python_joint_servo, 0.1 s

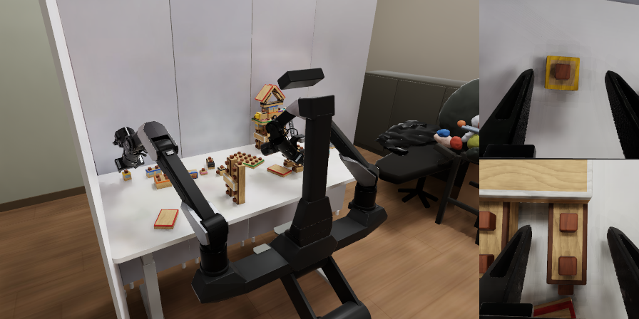R joints 33 134 -91 74 -37 133, 297 -253 36, 0 -70 -72, -100 0 0, 62. L joints 13 143 -115 14 -4 3, 597 458 53, 70 10 -71, 13 -99 0, 63. Camera -638 602 613, 79 -45 -41, -49 -87 0
right.servo_j([0.582, 2.331, -1.586, 1.287, -0.637, 2.327])
right.gripper.move(0.062)
left.servo_j([0.229, 2.490, -2.005, 0.249, -0.066, 0.056])
left.gripper.move(0.063)

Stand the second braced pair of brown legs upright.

right.servo_j([0.560, 2.342, -1.529, 1.216, -0.650, 2.312])
right.gripper.move(0.064)
